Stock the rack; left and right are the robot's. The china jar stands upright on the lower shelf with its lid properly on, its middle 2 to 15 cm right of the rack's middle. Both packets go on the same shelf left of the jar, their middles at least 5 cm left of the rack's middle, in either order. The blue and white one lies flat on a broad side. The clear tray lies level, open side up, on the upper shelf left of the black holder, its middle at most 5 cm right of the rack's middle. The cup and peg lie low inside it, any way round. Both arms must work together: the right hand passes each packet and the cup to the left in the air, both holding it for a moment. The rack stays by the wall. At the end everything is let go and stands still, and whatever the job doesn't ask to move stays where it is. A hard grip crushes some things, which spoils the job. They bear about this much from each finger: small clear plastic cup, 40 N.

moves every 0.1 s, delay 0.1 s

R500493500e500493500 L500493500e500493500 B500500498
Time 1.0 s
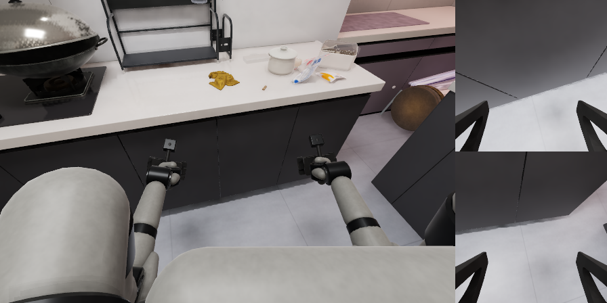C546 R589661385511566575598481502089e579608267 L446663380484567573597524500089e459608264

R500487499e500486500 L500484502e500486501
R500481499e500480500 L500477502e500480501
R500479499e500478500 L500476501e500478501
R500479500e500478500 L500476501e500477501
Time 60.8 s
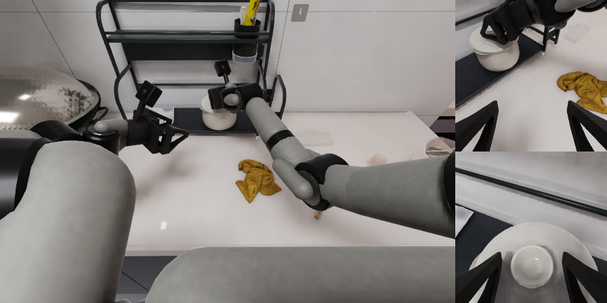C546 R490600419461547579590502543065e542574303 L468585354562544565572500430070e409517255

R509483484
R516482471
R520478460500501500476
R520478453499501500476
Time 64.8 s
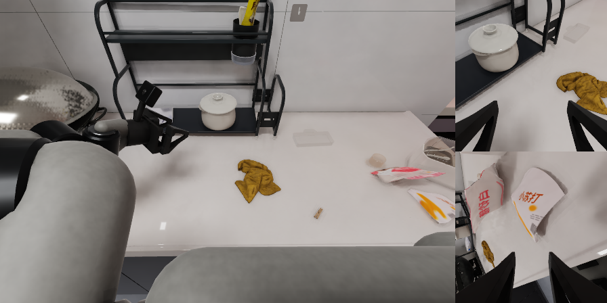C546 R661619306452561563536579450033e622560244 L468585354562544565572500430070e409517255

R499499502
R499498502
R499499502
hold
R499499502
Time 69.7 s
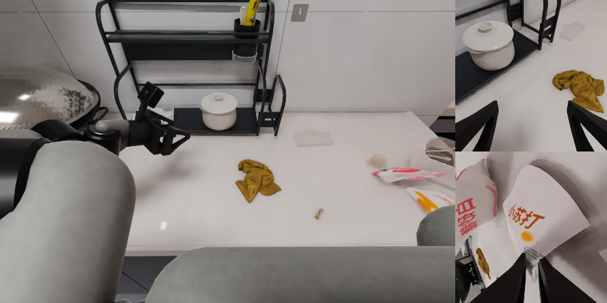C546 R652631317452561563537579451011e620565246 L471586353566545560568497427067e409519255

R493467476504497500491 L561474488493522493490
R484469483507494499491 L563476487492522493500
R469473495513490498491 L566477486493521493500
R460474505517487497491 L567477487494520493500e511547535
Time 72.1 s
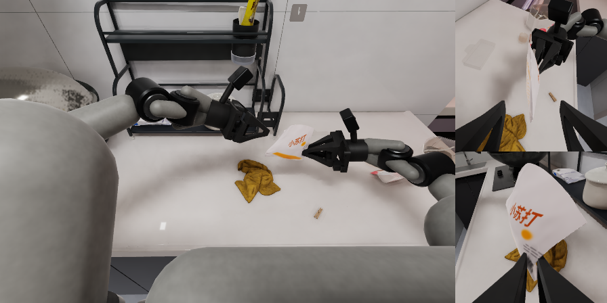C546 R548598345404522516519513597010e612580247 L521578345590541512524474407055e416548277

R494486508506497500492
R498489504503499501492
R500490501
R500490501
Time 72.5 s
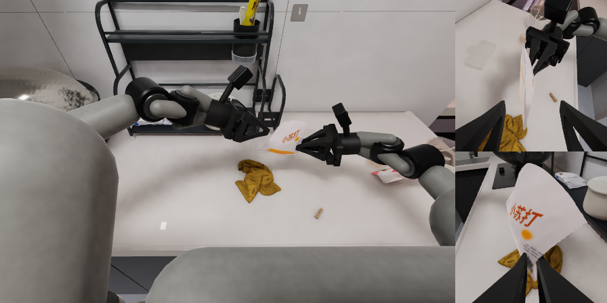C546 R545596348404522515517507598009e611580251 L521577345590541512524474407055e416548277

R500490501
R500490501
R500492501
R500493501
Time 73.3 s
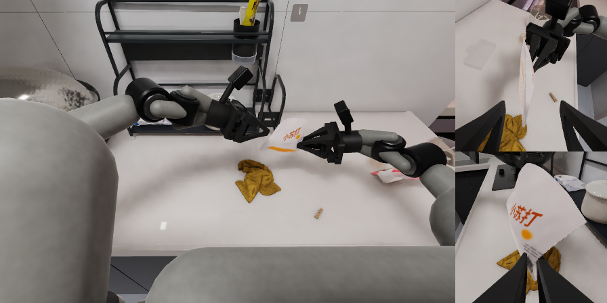C546 R546595348404521515517506598009e611580252 L521578345590541512524474407055e417548278

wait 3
L507502502502502500500
L513506504503504500500
L522509504504506499500
L527508502504507498500
L526506500502505498500
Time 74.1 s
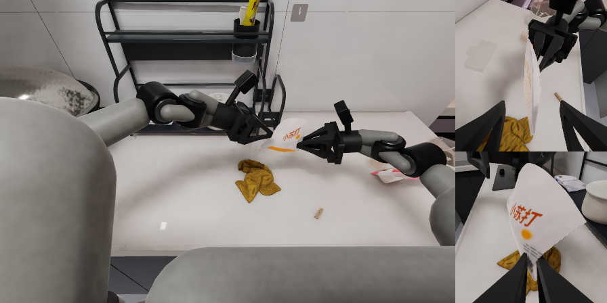C546 R546595348403521515517506598009e611580251 L525582348590542511522478405055e420552280

L523504499
L518503499
L514504500
L509502500
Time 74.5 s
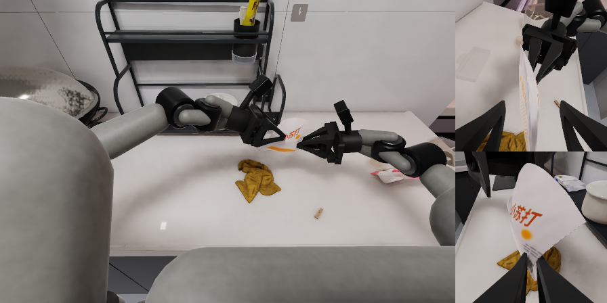C546 R546595348403521515517506598009e611580251 L533583348591540508518479404055e424557284

L507502499
L504501499500500500460
L503501499500500501460
L502500500500500501460
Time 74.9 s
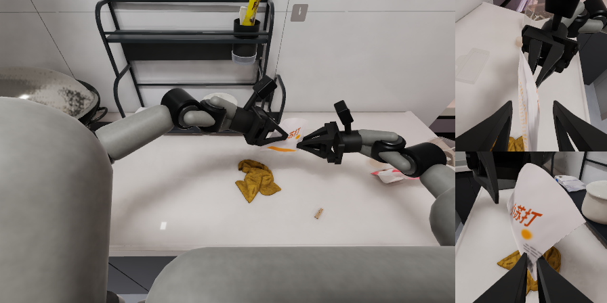C546 R546595348403521515517506598009e611580251 L535584348591540509518479404030e425558285

L502499499500501500481
L502499498500501500493
L502499498500501500494
L502499499500501500494
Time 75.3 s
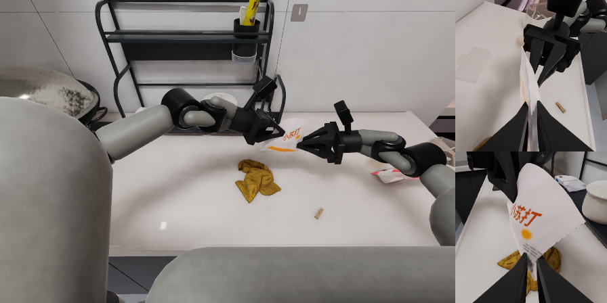C546 R546595348403521515517506598009e611580251 L535584348591540509519479404008e425558285

L502499499
L501499498
L501498498
hold
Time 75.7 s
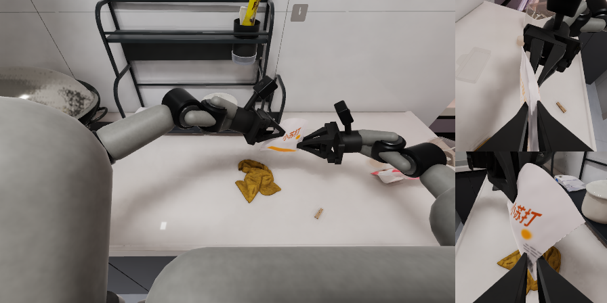C546 R546595348403521515517506598009e611580251 L535584348591540509518480404008e426558286

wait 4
R500499500500500500532
R500499500500500500533
R500499500500500499526
R502501501499500499507
R502502501
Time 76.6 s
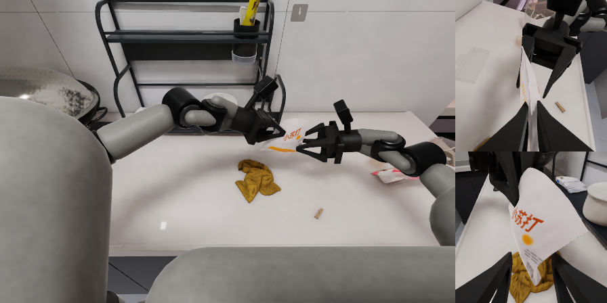C546 R545594348403521515516505599039e611580252 L535584348591540508518479404008e426558286

R502501501
R502502500
R502502500
hold
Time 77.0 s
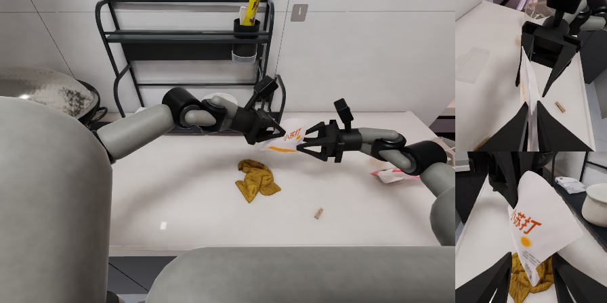C546 R545594349403521515516505599040e612580252 L535584348591540508518479404008e426558286

R511498498 L497500502501499501494
R521495496 L494501504501499502494
R532496494501498496500 L482503510504497508494
R533499490503494493500 L471506516507495513494
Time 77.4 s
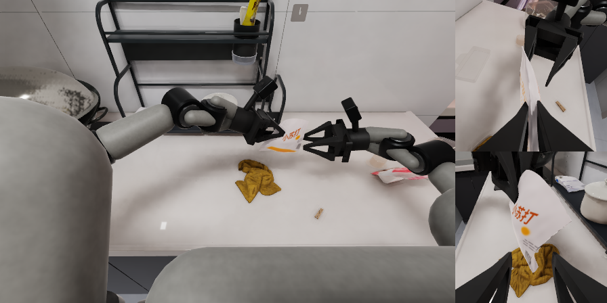C546 R551593348404522514515505599040e613578251 L534585348590542509519480404008e425557285

R523506488505488486500 L457507524511493518494
R512512488507482480500 L451507528513493521494
R507513488509479476500 L446509530513492523494
R508511490510479476500 L447509529513492523494
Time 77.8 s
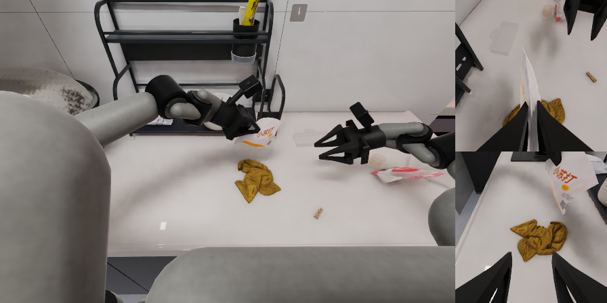C546 R558597342409541498496496600040e616572253 L518589357576560523529500404007e421549283

R509510488510479477500e511463515 L445510529513492523494
R509511486509480477500e511461513 L445508529514492523494
R513510486510480476500 L444508530514492523494
R511508484510478476500 L445508530514492523494
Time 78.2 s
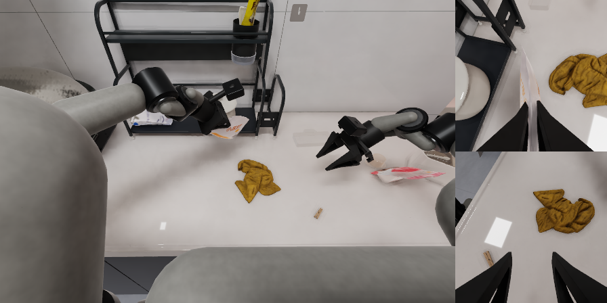C546 R562603337430569482466490593040e620560258 L498593368552575542533527410007e419541281

R510509480509478477496e506465505 L445508529514492523494
R512509479509478477500e507459504 L445507528514493522494
R513510481510480478500 L445506528514493522494e500502499
R510512483509482481500 L443506528514493523494e501505500
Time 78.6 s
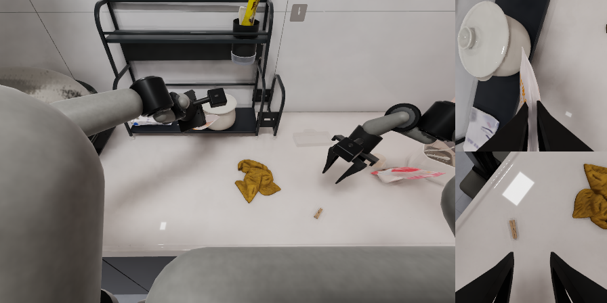C546 R567608329463590475437495577036e622549260 L477597379523577560528554420007e419539281

R501525483505489489500 L448508529514494521494
R496535486502495495500e499509498 L452512528512494519494
R493530489e498509500 L465513531509496515494
R493516496 L473511535508497512494
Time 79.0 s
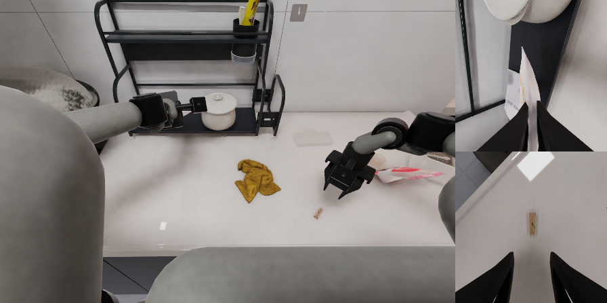C546 R568619322481595476426502567036e622547259 L455601390495568574515573434007e421542283

R498501506 L484512541506499507494
R498499503 L493513544503500503494
R499499503 L498512545
R499499502e499491504 L501513543
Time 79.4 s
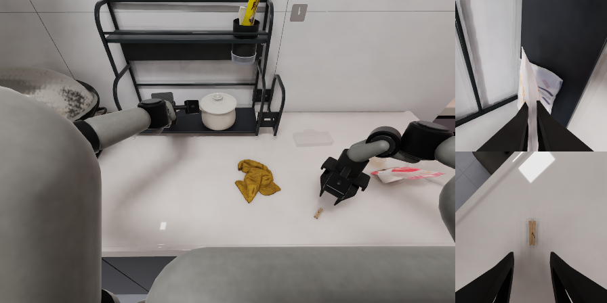C546 R567621321481595476425501566036e622549259 L446608406486562577509578438007e428549290

R499498502e499490504 L504515530
R501496504 L506517517
R502497504 L506513507
L503509503
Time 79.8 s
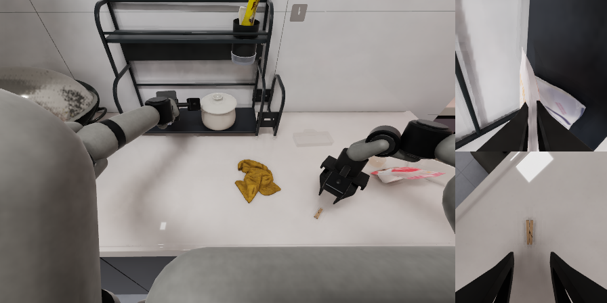C546 R566621322480595477425500567036e622547260 L446613416487562577509578438007e438555297

L500502502
Re499493503 L500499502
Re499493503 L500498501
R501498502 L500498501
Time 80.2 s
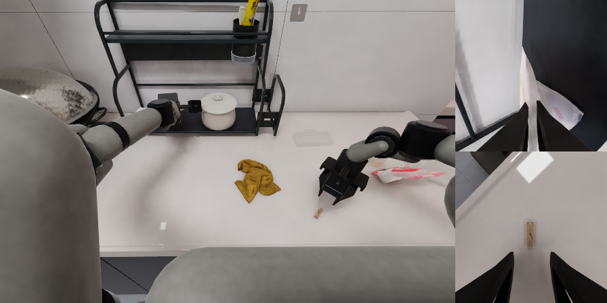C546 R566621322480595477425500567036e622546260 L446615417487562577509578438007e439556298

R500498501 L500498501
L500498501
L500498501
L500498501
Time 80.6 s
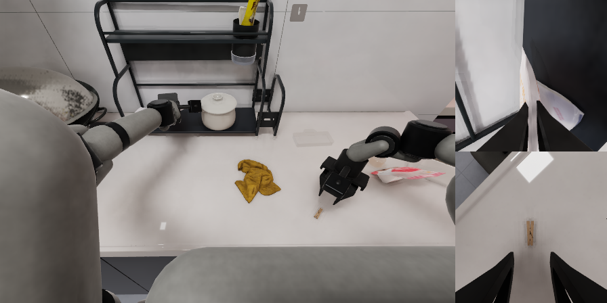C546 R566621322480595477426500567036e622546260 L446615417487562577509578439007e439556298

hold
hold
hold
hold
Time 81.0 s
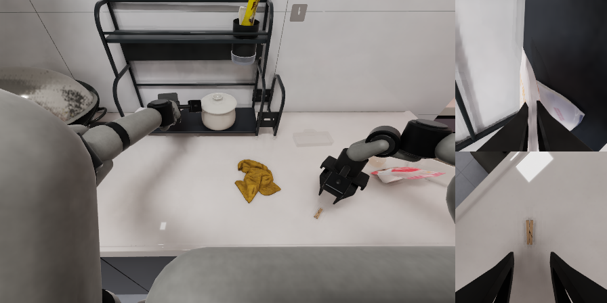C546 R566621322480595478425500567036e622546260 L446615417487562577509578439007e439556298

hold
R499508498500499500500 L500503500500500500514
R499517496500498500500 L500506499
R495525493 L501509498500500500510
R492529491499497502500 L501510498
